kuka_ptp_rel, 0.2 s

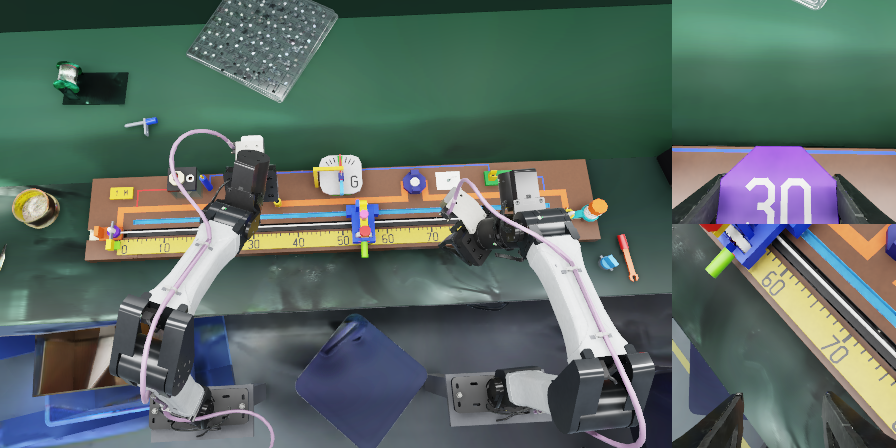R joints 3 87 66 -57 -30 -39, 300 -210 160, 16 50 -85, 73 -64 -25, 38. L joints -21 107 72 -13 -15 -14, 474 177 131, 70 1 -71, 0 -100 -1, 46. Camera 81 24 1084, 27 -1 -96, -5 -100 0

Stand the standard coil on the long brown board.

R: GRIP(38.2)
L: PTP_REL {A1 -0.57, A2 1.02, A3 -1.13, A4 2.09, A5 -0.38, A6 -0.32}
L: GRIP(0.0)
